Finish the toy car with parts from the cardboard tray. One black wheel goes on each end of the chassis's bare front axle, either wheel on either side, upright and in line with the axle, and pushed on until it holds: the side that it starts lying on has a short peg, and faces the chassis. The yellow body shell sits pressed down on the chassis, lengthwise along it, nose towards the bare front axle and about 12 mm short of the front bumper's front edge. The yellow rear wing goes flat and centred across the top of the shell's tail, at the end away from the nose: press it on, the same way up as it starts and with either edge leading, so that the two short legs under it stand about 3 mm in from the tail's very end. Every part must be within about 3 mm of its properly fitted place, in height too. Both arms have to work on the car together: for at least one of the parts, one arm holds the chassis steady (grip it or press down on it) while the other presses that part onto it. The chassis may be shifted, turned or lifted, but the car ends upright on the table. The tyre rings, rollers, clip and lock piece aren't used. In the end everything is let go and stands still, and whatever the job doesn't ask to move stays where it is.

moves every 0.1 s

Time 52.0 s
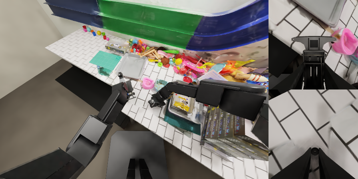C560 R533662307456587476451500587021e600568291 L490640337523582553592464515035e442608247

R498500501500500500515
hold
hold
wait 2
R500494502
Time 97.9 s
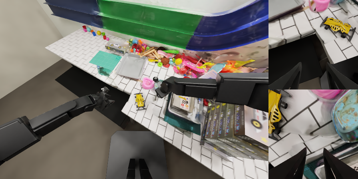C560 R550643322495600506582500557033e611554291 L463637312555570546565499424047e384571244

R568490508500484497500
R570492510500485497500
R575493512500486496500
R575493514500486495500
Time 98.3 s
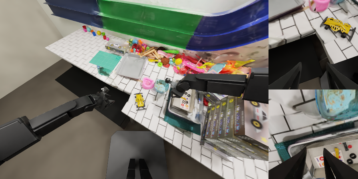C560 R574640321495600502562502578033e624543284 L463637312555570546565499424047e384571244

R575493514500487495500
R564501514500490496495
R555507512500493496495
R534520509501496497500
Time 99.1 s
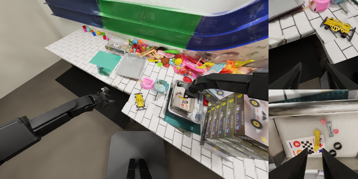C560 R598650324498600501548500588028e625541283 L463637312555570546565499424047e384571244

R504503504
R503501504
R502501503
R502501504
R502500503
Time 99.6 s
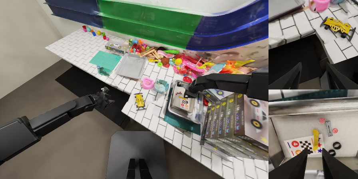C560 R599651324499600501549500587028e624542284 L463637312555570546565499424047e384571244

R501500503
hold
hold
hold
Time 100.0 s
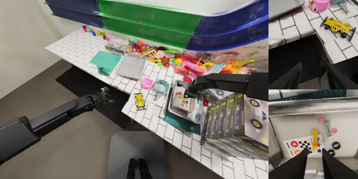C560 R599651325499600501549500587028e624542284 L463637312555570546565499424047e384571244

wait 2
R500503500
R500506501499499500500
R499512501499498499500
R500518501
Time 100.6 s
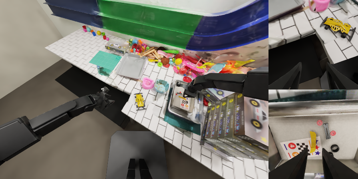C560 R598653326499600501547499588028e622543286 L463637312555570546565499424047e384571244

R500521497
R503521496
R503515497
R503510498
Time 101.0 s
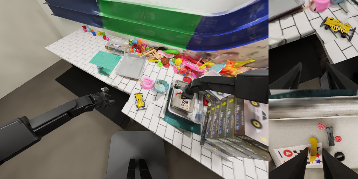C560 R598659326500600501547500588028e619548287 L463637312555570546565499424047e384571244

R501505498
R501503498
R500503497
R500503497
R500503497
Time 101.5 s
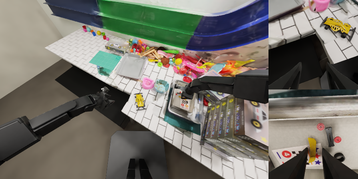C560 R599660326500600501547499588028e618548287 L463637312555570546565499424047e384571244

R500502497
R500502498
hold
hold
hold
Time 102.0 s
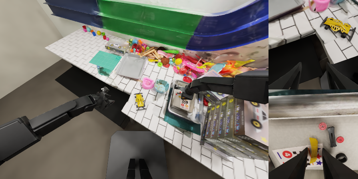C560 R599661325500600500547500588028e618548287 L463637312555570546565499424047e384571244

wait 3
R500501500
hold
hold
R500501500500499500472
R500501500500499500472
R500500500500500500486
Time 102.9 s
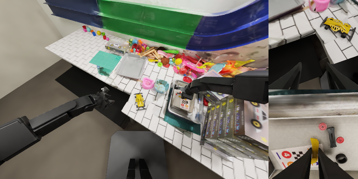C560 R599661325500600500546500589013e618548287 L463637312555570546565499424047e384571244

R500500500500500500488
R500500500500500500488
R500500499500500500488
R500491500
R500482499
R496462500
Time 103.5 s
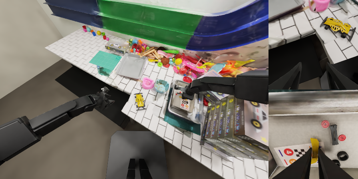C560 R599658324502600498546500589012e620546286 L463637312555570546565499424047e384571244

R493445503
R477447502503495503490
R460459498502492504490
R441476489501488504490
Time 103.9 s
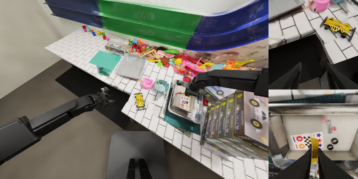C560 R594642323504600499543499590012e626537284 L463637312555570546565499424047e384571244

R432486487501486504490
R425490486500484504490
R425491485500484504490
R428492484501484503490
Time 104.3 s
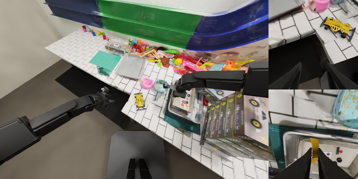C560 R569640319502600500526499597012e619540290 L463637312555570546565499424047e384571244

R431493483501485503490
R430495480499485503490
R432496478499485502490
R433496479499485502490
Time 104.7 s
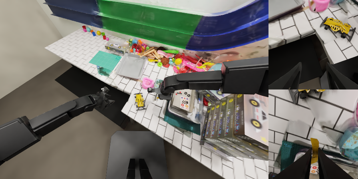C560 R544638313501600501508499600012e606545299 L463637312555570546565499424047e384571244

R434496479499484502490
R436497480500485502490
R438498480500486501490
R451506483499489501490
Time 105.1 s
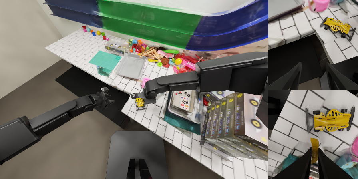C560 R519638306500600500489500599012e589550306 L463637312555570546565499424047e384571244

R463513488499492501490
R485525497
R497531502
R503526502
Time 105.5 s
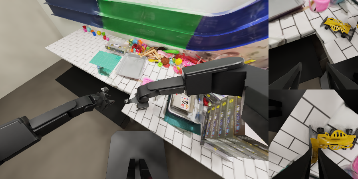C560 R512646304499600500484500599012e579556307 L463637312555570546565499424047e384571244

R502518502
R500508503
R500503503
hold
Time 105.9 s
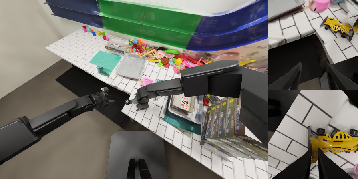C560 R513650304500600500484500599012e578558306 L463637312555570546565499424047e384571244

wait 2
R500501501
R501502502500500501490
R502505502
R504507502500501501490
R504507501
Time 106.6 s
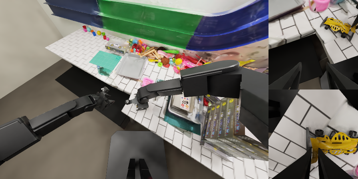C560 R512651305498600500484500599012e578558306 L463637312555570546565499424047e384571244

R504506500
R503504501
R503502500
R502501500
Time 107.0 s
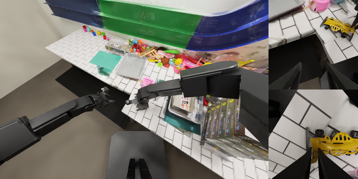C560 R513652305498600500485500599012e578559306 L463637312555570546565499424047e384571244

R502501500
R502501500
R502501500
R502501500
hold
R501502500
R501503499
R502506499
R501509500
R501510501
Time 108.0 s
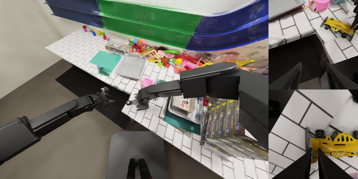C560 R514654305498600500485500599012e578560305 L463637312555570546565499424047e384571244

R501510501
R500507500
R499506500
R500506499
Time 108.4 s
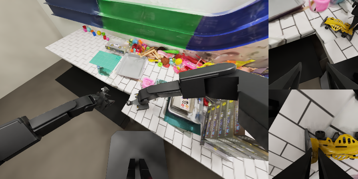C560 R514656305498600500484500599012e577560305 L463637312555570546565499424047e384571244

R500506499
R500505499
R501505499
R501506499
R501506499
R501505499
R501505499
R501503499
R501501499
R501501499500500499514
R500501499500500499512
R500501498500500500510
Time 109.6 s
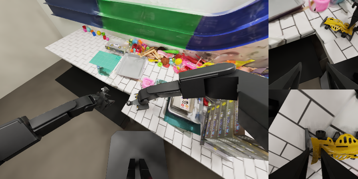C560 R514656305498600500484500599023e577560305 L463637312555570546565499424047e384571244

hold
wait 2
R499491500
R499482500
R496460499
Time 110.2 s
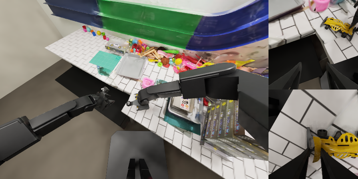C560 R515653304500600499484501599023e578559305 L463637312555570546565499424047e384571244

R496441502
R494444505501499503500
R493457502501499503500
R495478498
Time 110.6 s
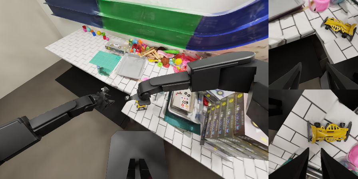C560 R514637305500600500484500599023e582551308 L463637312555570546565499424047e384571244

R497489497
R499493501
R499494501
R499493501
R498493501
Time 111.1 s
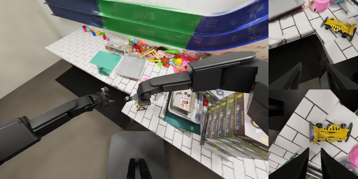C560 R514636304499600500484500599023e583550308 L463637312555570546565499424047e384571244

R498495502
R499497502
hold
hold
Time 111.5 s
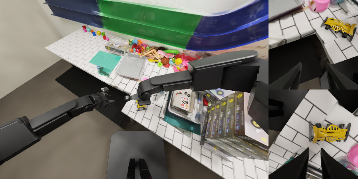C560 R513635305499600500484500599023e583550308 L463637312555570546565499424047e384571244

hold
hold
hold
hold
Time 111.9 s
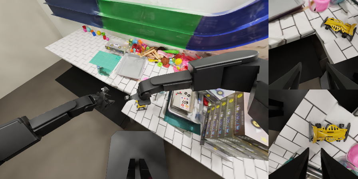C560 R513635305498600500484500599023e583549308 L463637312555570546565499424047e384571244

hold
hold
hold
hold
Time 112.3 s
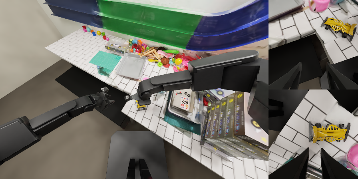C560 R513635305498600500484500599023e583549308 L463637312555570546565499424047e384571244

hold
hold
hold
hold
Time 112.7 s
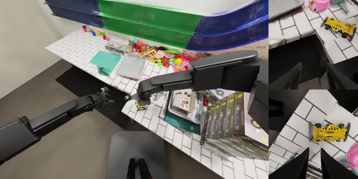C560 R513635305498600500484500599023e583549308 L463637312555570546565499424047e384571244

done
